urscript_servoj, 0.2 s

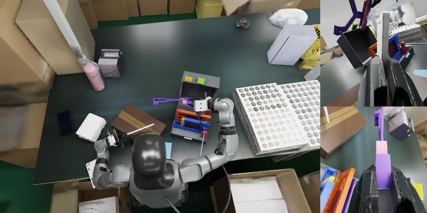R joints -46 -72 2 11 30 -5 78, 326 -176 302, 42 77 -48, 78 -4 62, 14. L joints -9 44 -9 18 -55 -44 -80, 231 130 166, 24 -94 25, -88 -32 -34, 6. Camera -131 -30 1120, 47 0 -88, -5 -100 -2
servoj([-0.7962, -1.2546, 0.0284, 0.1976, 0.5311, -0.0882, 1.3641]) # right
rq_move(211) # right
servoj([-0.1573, 0.7764, -0.1487, 0.3087, -0.9556, -0.7686, -1.3932]) # left
rq_move(237) # left

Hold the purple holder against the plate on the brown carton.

servoj([-0.8736, -1.2539, 0.1248, 0.2003, 0.5552, -0.1064, 1.3608]) # right
rq_move(255) # right
rq_move(255) # left
